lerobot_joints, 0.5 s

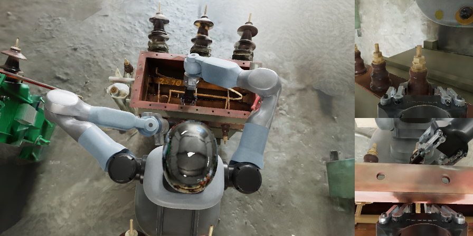R joints -138 -76 89 79 38 40 -77, 343 -4 576, -54 5 -84, 2 100 5, 24. L joints 142 36 -80 -140 37 12 28, 267 -7 562, 24 -60 -77, 5 80 -60, 41. Camera -42 33 1701, 30 1 -95, 7 -100 2
{"right_j1.pos": -137.8, "right_j2.pos": -76.1, "right_j3.pos": 89.1, "right_j4.pos": 78.8, "right_j5.pos": 38.4, "right_j6.pos": 40.2, "right_j7.pos": -76.8, "right_grip.pos": 23, "left_j1.pos": 142.4, "left_j2.pos": 35.8, "left_j3.pos": -79.8, "left_j4.pos": -139.8, "left_j5.pos": 36.7, "left_j6.pos": 11.6, "left_j7.pos": 28.5, "left_grip.pos": 39}

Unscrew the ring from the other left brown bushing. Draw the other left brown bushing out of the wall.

{"right_j1.pos": -137.8, "right_j2.pos": -76.1, "right_j3.pos": 89.1, "right_j4.pos": 78.8, "right_j5.pos": 38.4, "right_j6.pos": 40.2, "right_j7.pos": -76.8, "right_grip.pos": 0, "left_j1.pos": 149.7, "left_j2.pos": 24.3, "left_j3.pos": -74.3, "left_j4.pos": -132.5, "left_j5.pos": 47.2, "left_j6.pos": 3.3, "left_j7.pos": 0.4, "left_grip.pos": 0}
